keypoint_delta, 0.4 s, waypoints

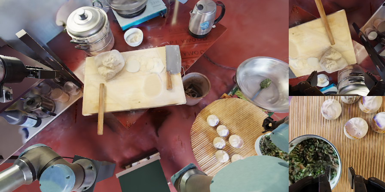R 495 793 93, 3 100 -8, -54 8 84, 37. L -407 442 286, 9 88 46, -97 -2 22, 87. Camera 852, -11 92 37, 99 12 0

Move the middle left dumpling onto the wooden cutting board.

R501489501522497465475504537
